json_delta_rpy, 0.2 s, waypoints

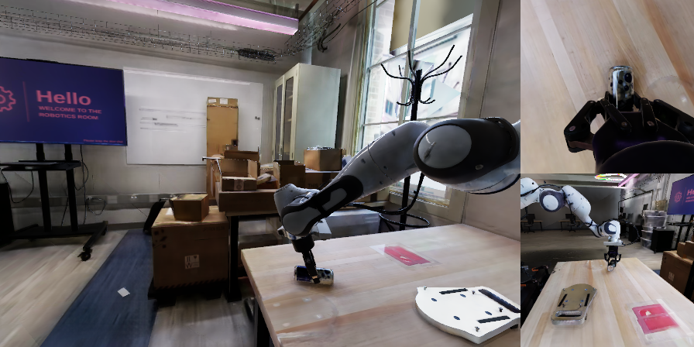R 682 98 24, -15 -36 -92, -92 39 0, 53. Camera 53 513 495, 95 -29 -14, -29 -96 3

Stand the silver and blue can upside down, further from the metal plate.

{"arm": {"position": {"x": -0.2, "y": 0.0, "z": 17.1}, "rotation": {"roll": 0.3, "pitch": 0.1, "yaw": 0.0}, "grip": 0.15}}
